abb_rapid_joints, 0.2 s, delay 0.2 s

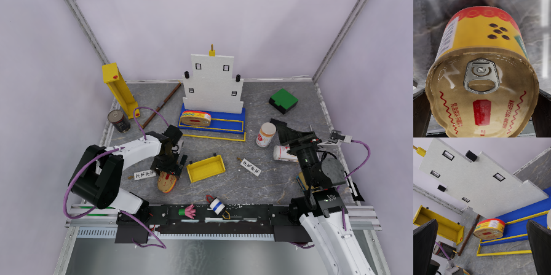R joints 11 15 16 6 2 53, 247 -234 270, 98 15 12, 19 -59 -79, 83. L joints -27 88 43 -45 0 -11, 169 214 23, -1 0 -100, -26 -97 0, 84. Camera -108 16 857, 49 3 -87, 1 -100 -3
T_ROB_R: MoveAbsJ [11.3,14.6,15.8,5.9,2.4,52.5], vmax, fine, tool0;
T_ROB_R: g_MoveTo 83.2;
T_ROB_L: MoveAbsJ [-26.8,88.0,43.3,-45.4,-0.2,-11.1], vmax, fine, tool0;
T_ROB_L: g_MoveTo 83.7;

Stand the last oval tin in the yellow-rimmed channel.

T_ROB_R: g_MoveTo 83.9;
T_ROB_L: MoveAbsJ [-26.6,85.9,45.8,-51.1,0.0,-11.5], vmax, fine, tool0;
T_ROB_L: g_MoveTo 28.9;
